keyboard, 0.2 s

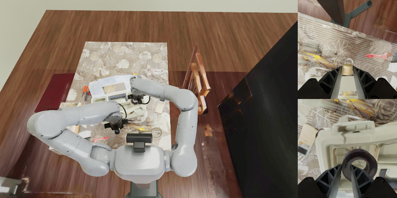R -74 1051 630, -5 98 18, -97 0 -25, 12. L -194 1039 405, 0 100 0, -97 0 -25, 20. Camera 1253, 0 86 52, 100 0 0

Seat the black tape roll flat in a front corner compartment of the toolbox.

R> f2 s2 x12 L> x20
